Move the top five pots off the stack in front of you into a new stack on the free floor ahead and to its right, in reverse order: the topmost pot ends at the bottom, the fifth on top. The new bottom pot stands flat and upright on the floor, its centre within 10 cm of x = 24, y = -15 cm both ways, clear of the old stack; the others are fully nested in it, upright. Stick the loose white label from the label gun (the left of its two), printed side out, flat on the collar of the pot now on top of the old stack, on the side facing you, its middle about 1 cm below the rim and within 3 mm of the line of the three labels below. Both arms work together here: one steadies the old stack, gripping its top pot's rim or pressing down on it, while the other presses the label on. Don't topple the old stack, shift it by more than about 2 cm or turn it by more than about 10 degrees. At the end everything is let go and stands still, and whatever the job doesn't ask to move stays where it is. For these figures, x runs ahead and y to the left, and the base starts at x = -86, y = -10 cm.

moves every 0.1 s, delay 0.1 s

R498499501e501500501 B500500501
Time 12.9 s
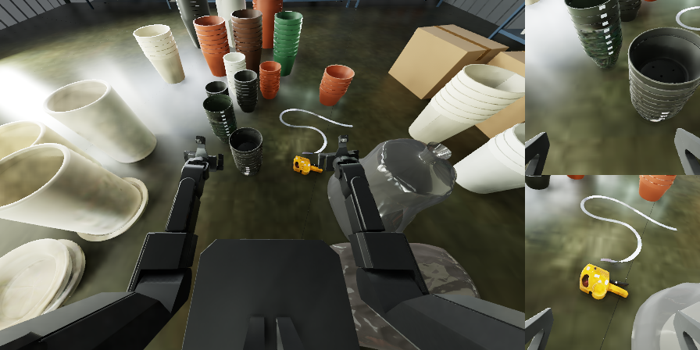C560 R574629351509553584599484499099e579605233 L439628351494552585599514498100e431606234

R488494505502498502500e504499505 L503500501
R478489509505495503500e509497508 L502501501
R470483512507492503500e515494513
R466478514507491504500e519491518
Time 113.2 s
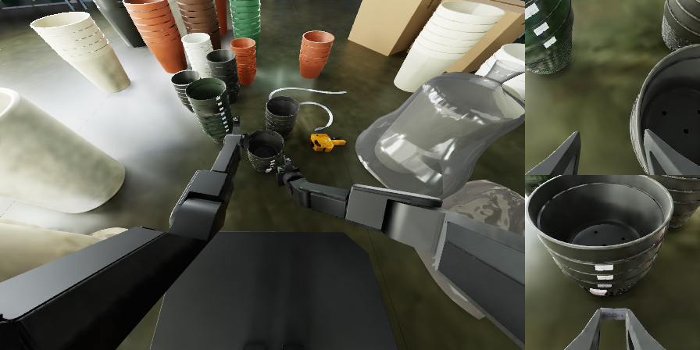C560 R522648347471549582595501532020e590581278 L474638382499570571600502500050e454592274

R491501506502499499500 L508502503
R491502505 L510502503499500499500e499494509
R490501505502499500500 L509502503e499493509
R489499505 L506500504
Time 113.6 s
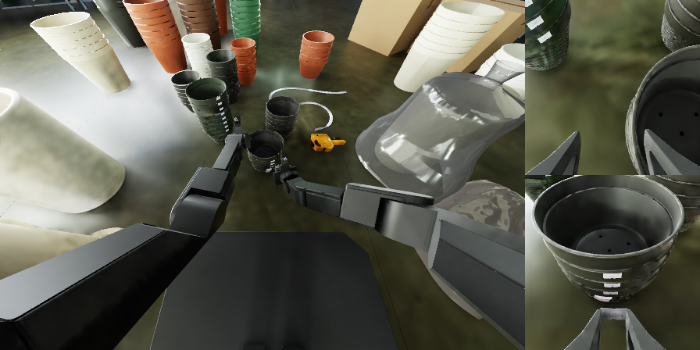C560 R520648348471548583594501533020e588581279 L476639382500571571600499501050e455591276

R490500504 L502501503499500500500
R493499504 L501501502
R496499504 L500499502
R497499503 L500499502
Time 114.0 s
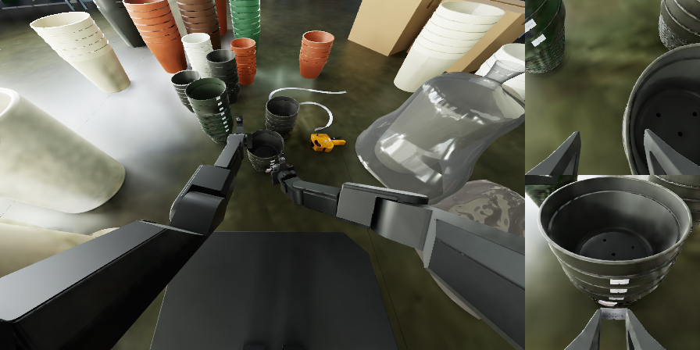C560 R518648349470547583594501533020e586582280 L477639383499571570600500500050e455590277

R496500502
R496499502
R496499502
R497499501
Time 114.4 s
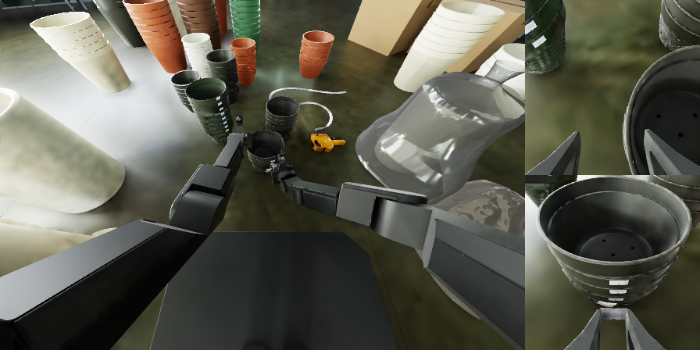C560 R517648350470547583594501533020e586582280 L477639383499571570600501500050e455589278

hold
hold
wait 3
R500500501506499502500 L502501501
R501499501511499504500 L504503503
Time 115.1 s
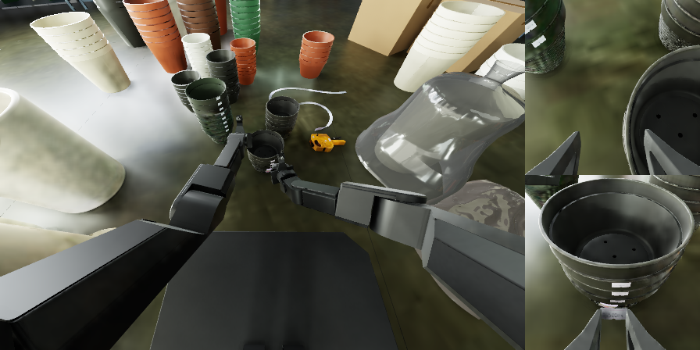C560 R516646351468542585594500535020e585582280 L477639383499571570600501500050e455589278

R505505499510501504500 L507505503
R507509496509501504500 L511505503
R507507497509501504500 L513506502
R508504500511501504500 L512506502
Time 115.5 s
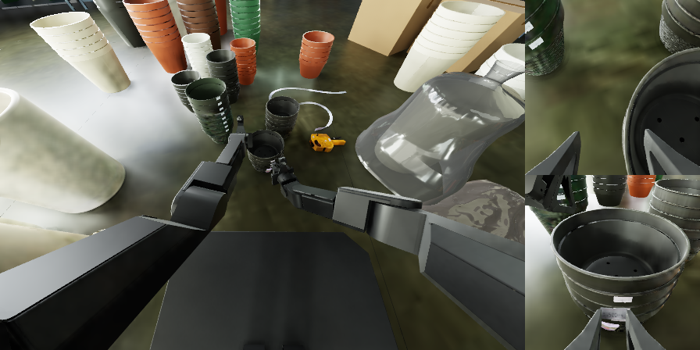C560 R516646351465526590593499537020e583584278 L478640385499571571600501500050e456587280

R507505500511501504500 L510506502
R508508499509501504500 L510507501
R508507499509501504500 L508507500499500499491
R509506500510502503500 L506507499499500499491e499495505
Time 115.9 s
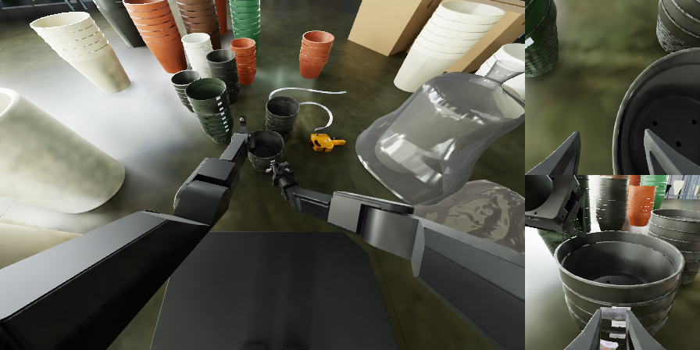C560 R517645351461504592592499539020e580587276 L481642386499571571600501500046e458585283

R507507503505502501500 L504507498500500499495e498496505
R503509504 L501506499500502503500
R502504505 L498507499
R502501506 L498507500
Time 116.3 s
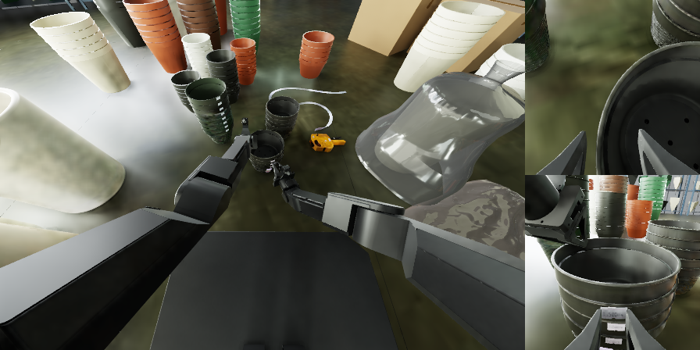C560 R517647352462500592592498538020e576588275 L483645386501571570600499500041e458584284

R501500507 L499505500500501500485
R501498510 L499504499500500500485
R501498508 L499503499500500501494
R503498505 L499503499
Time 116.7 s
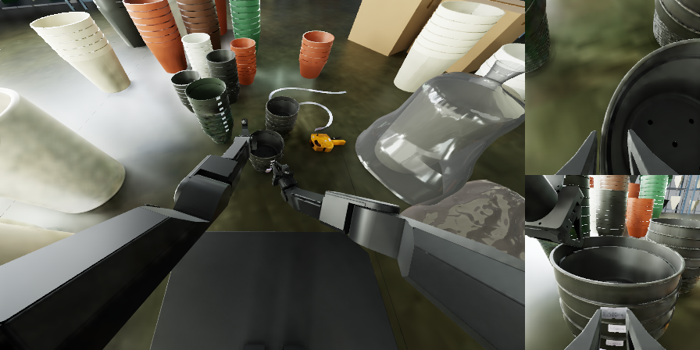C560 R517647354462501592592498538020e574588276 L482646386500571570600499500024e458583285

R504500502 L498501500500500501476
R504500502 L499499500500500500476
R504500502 L500499500500500500490
R503499501
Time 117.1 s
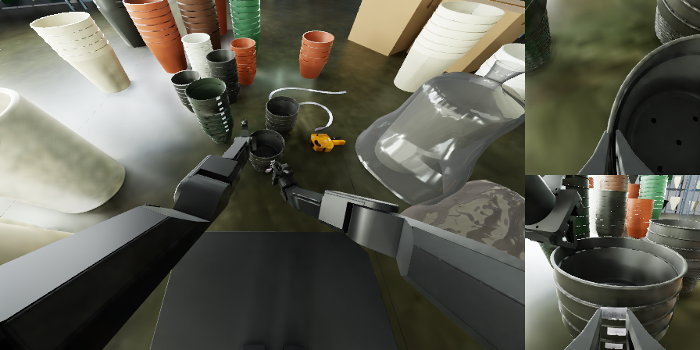C560 R517647354462500592592497538020e574588277 L482647386500571570600499500005e458583286

R502500501
hold
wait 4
R500500502500503501500
R498500505499506501500
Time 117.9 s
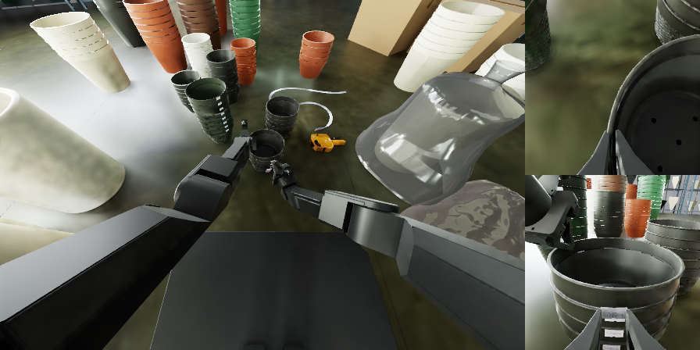C560 R517647355463500593593498537020e573588277 L482647386500571570600499501005e458583286

R492499507499504501500
R489498507
R495500508
R500499512
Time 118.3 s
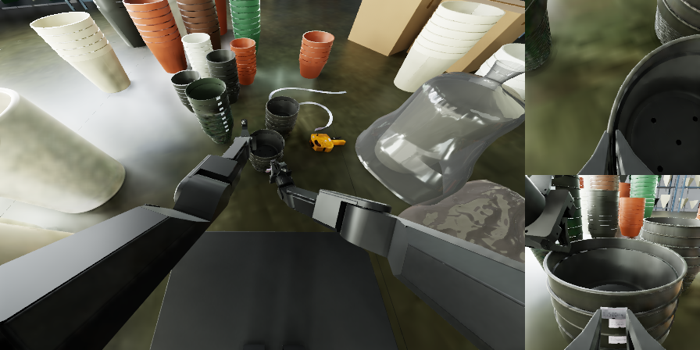C560 R515648356467501595595500533020e569588277 L482646386500571570600499501005e458583286

R498497513
R495496511
R494497507
R495497505
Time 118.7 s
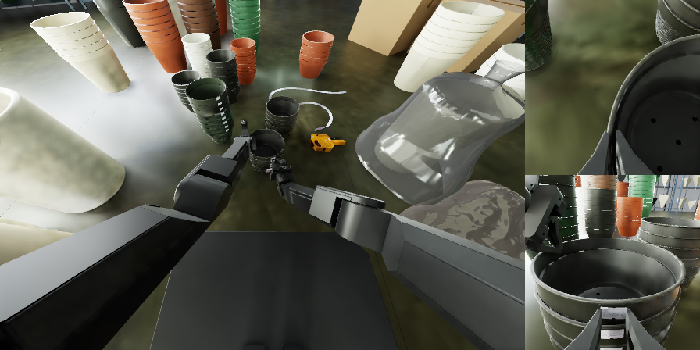C560 R516648360468501595595499532020e566587279 L482646386500571570600499501005e458583286

R495497504
R495497504
R495497504
R495497504
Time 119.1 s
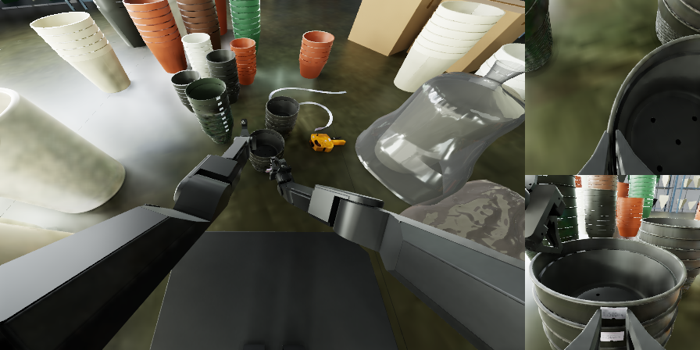C560 R516648361468500595595499532020e565587280 L482646386500571570600499501005e458583286

R495497503
R495496503
R495496502
R495497502
R495497502
R495496502
R500500500
R500500500500500500500
hold
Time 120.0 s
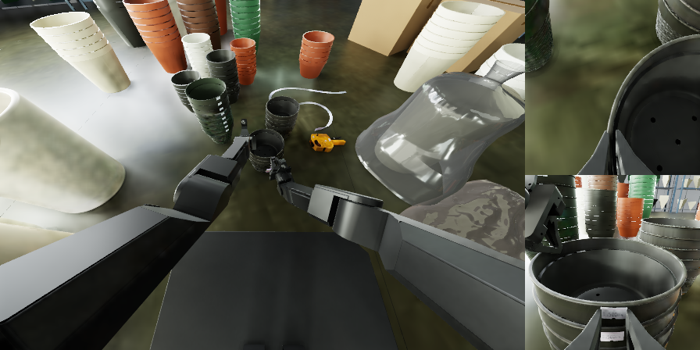C560 R516648361468500595595499532020e565587280 L481646386500571570600499501005e458583286

hold
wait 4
R499500500500500500526
R499500500500500500526
R498499500500499500517
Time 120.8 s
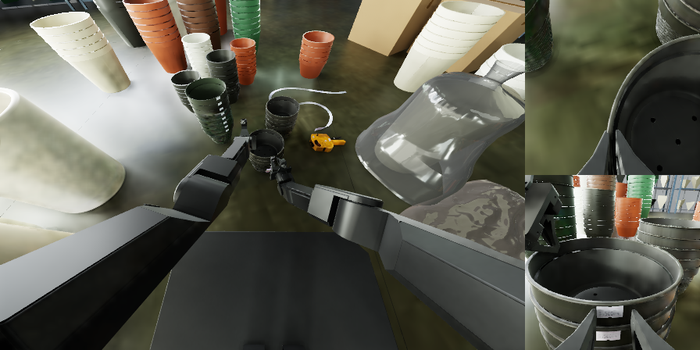C560 R516648361469501595595498531035e565587280 L481646386500571570600500501005e458583286

R497498499
R497498500
R497498499
R498498500
R499498494
R501498488
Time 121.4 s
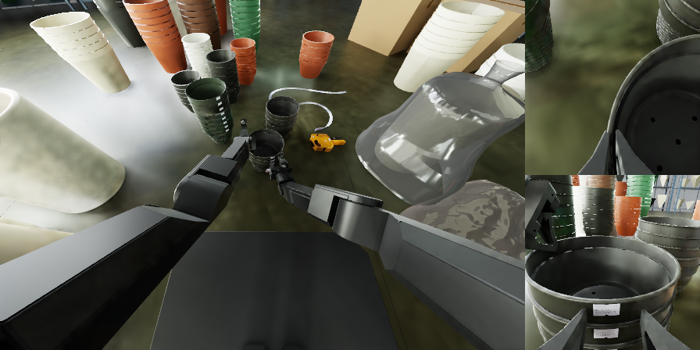C560 R517648361470501595595498530044e566587279 L481646386500571570600500501005e458583286

R501495485497498501500
R509499486493499498500
R515497488494499497500
R509497492498498498500
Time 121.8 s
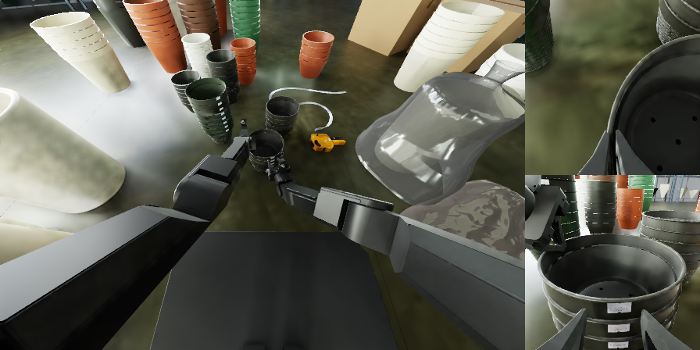C560 R516646358469508595595501531045e572588278 L481646386500571570600500501005e458583286

R502496491499497499500
R503499490496498498500
R508498489496498498500
R512500490496499497500
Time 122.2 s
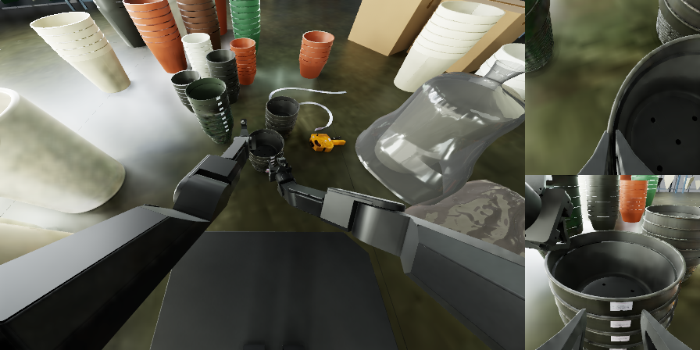C560 R515644355467514594594501533045e577587277 L481646386500571570600500501005e458583286

R510501491496499497500
R505501493
R504501495
R507503497
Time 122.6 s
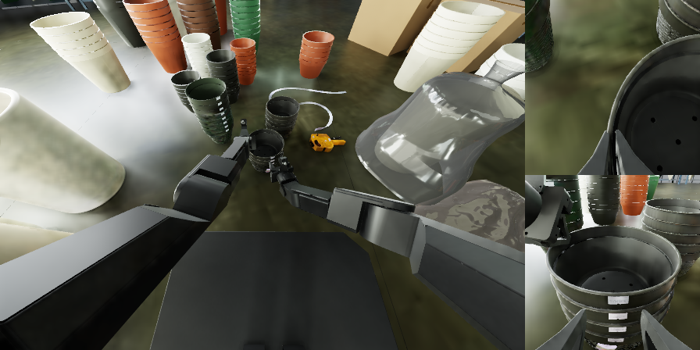C560 R516644354467517593594501533045e581586277 L481646386500571570600500501005e458583286

R507503497
R507503497
R507503497
R507503498
R505503498
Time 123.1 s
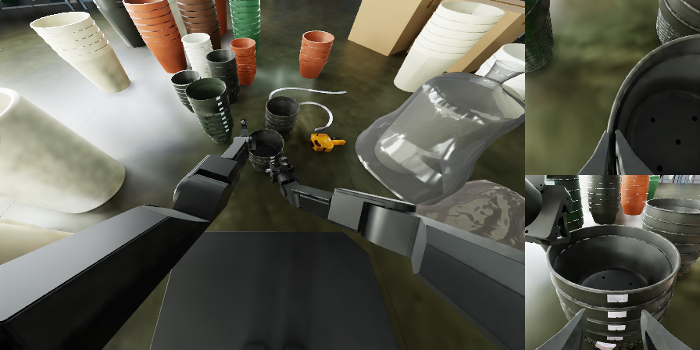C560 R517644354467518593594501534045e581586277 L481646386500571570600500501005e458583286

R502502498
hold
L498501500
L498501500
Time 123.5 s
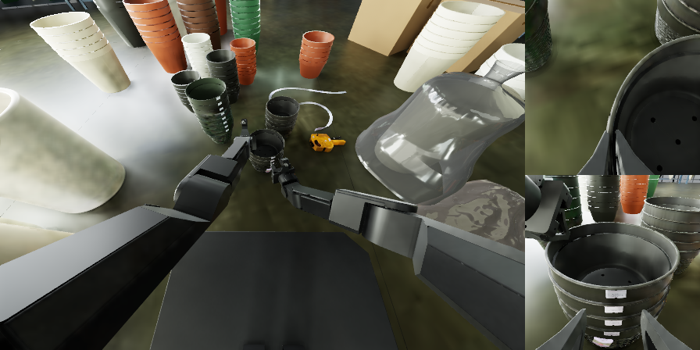C560 R518645353467518593594500534045e582586276 L482646386500571570600499501005e458583286

L498500500
L498500500
hold
L498501500
L498500500
L498500500
hold
L498501500
L498500500
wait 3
L500501501500501500497
L500501502
L499500502500502500497
L499501502500503500497
L499500502
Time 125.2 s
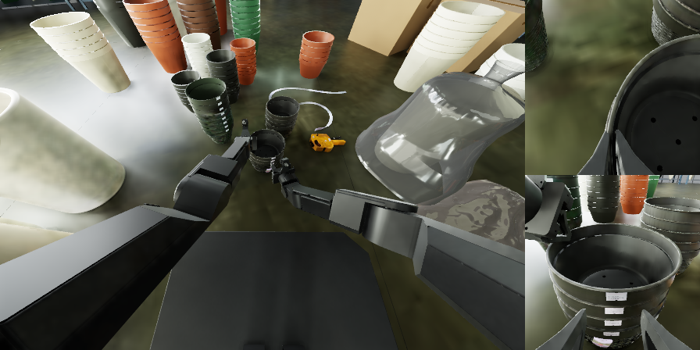C560 R518644353467518593594500534045e582586276 L483646386502571570600499498005e458583286

L496500502
L496499501
L496500501
L496499502
L496500501
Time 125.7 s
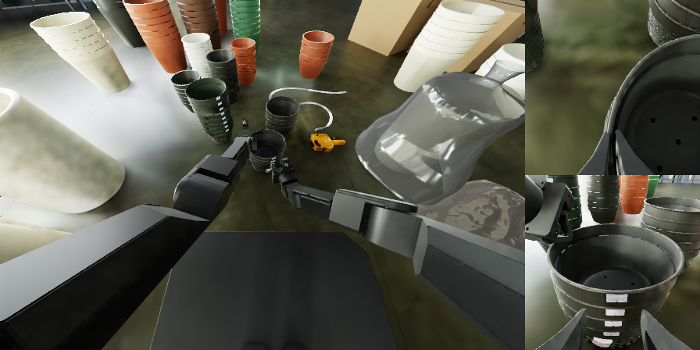C560 R518644353467518593594500534045e582586276 L483647386503571570600498497005e458582286

L496500501
L497500500
hold
hold
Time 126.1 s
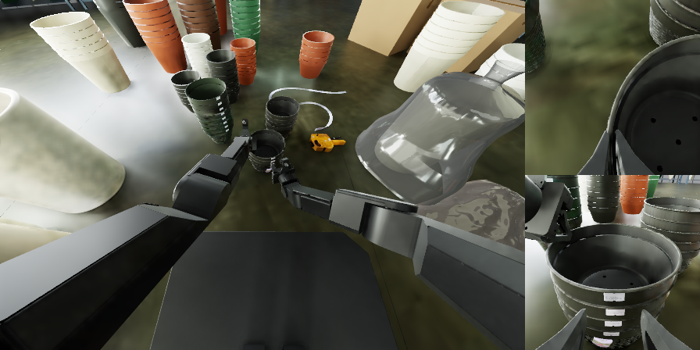C560 R518644353467518593594500534045e582586276 L483646387503571570600499497005e458582286

hold
L500500500500500500525
L500500500500500500525
L500500500500500500518
L502499500
L503500500
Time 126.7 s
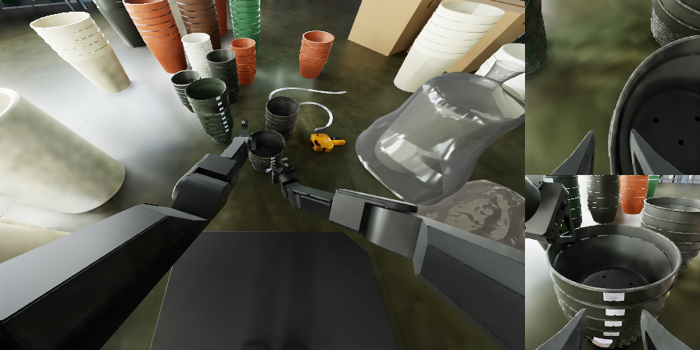C560 R518644353467518593594500534045e582586276 L482647387503571570600499497028e457582286

L503500500
L503500500
L503489500
L503478499
L502468499503500500500
L498469495503500501500
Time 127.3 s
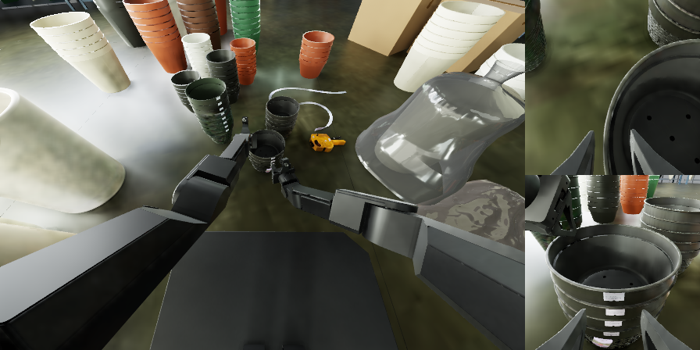C560 R518644353467518593594500534045e582586276 L483642386503573568600498497028e457584284

L498472491503501501500
L498472489503501501500
L499480494503500500500
L498489500503500500500
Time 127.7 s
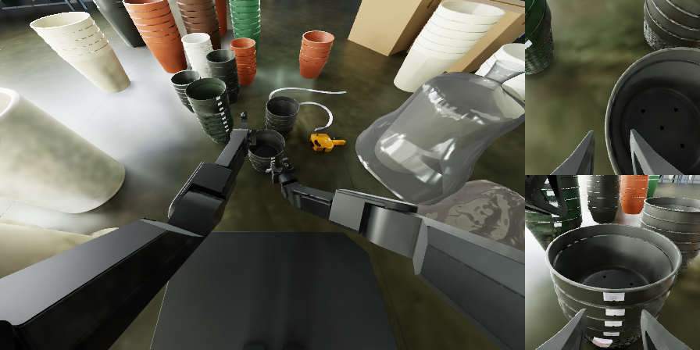C560 R518644353467518593594500534045e582586276 L483633382503573569600499497028e454589278

L498497501
L497499500
L497499500
L497499500
L497499500
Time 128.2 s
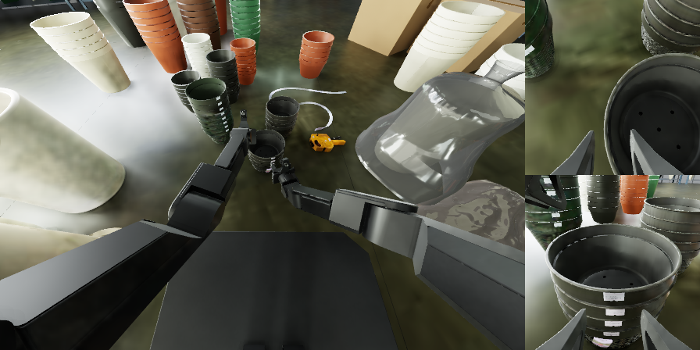C560 R518644353467518593594500534045e582586276 L483631382503572570600498497028e454590277

L497500500
hold
hold
hold
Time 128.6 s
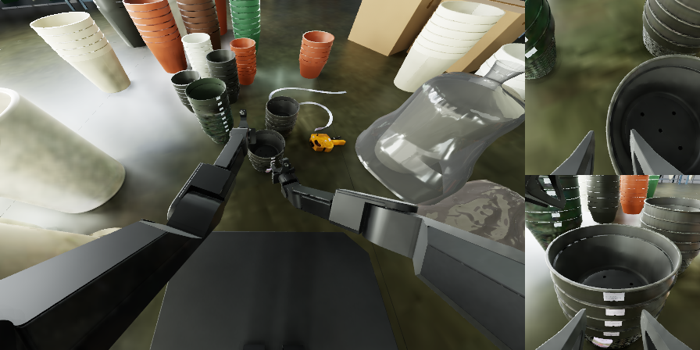C560 R518644353467518593594500534045e582586276 L483631382503571570600499497028e453590277

hold
hold
hold
hold
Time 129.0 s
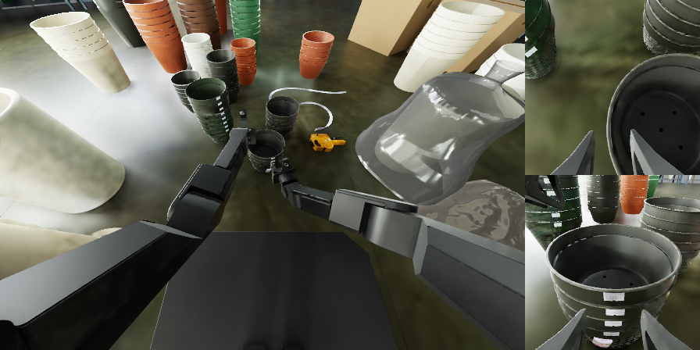C560 R518644353467518593594500534045e582586276 L483631382503571570600499497028e453590277

hold
hold
hold
hold
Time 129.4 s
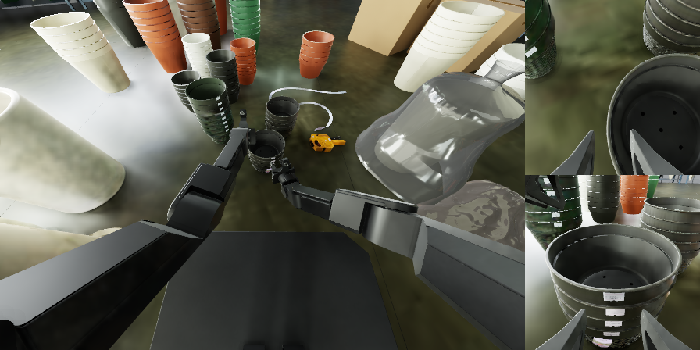C560 R518644353467518593594500534045e582586276 L483631382503571570600499497028e453590277

hold
hold
hold
hold
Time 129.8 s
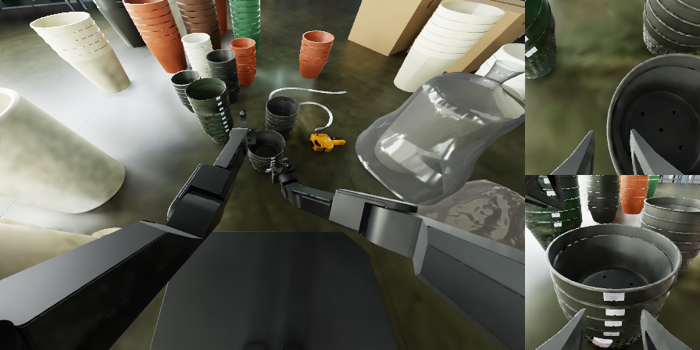C560 R518644353467518593594500534045e582586276 L483631382503571570600499497028e453590277

done
